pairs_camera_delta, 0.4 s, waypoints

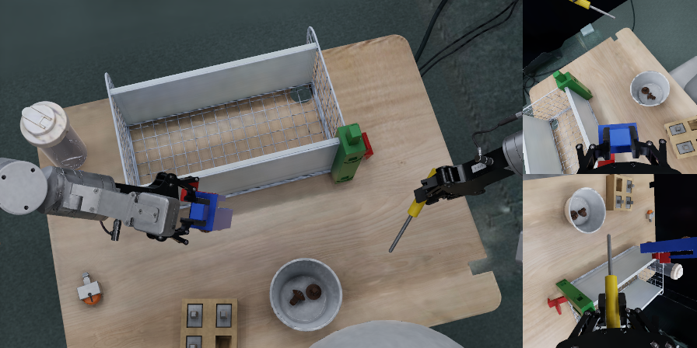R 234 29 903, -62 37 69, -77 -15 -62, 15. L -89 51 885, 76 15 63, -16 99 -4, 22. Camera 1217, 0 -31 -95

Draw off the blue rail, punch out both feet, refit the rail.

R: position x=+0 y=+0 z=+0 rotation rx=-0.1 ry=+0.0 rz=+0.0 grip=-15 | L: position x=+86 y=+54 z=+70 rotation rx=+8.3 ry=+7.6 rz=+12.7 grip=-22
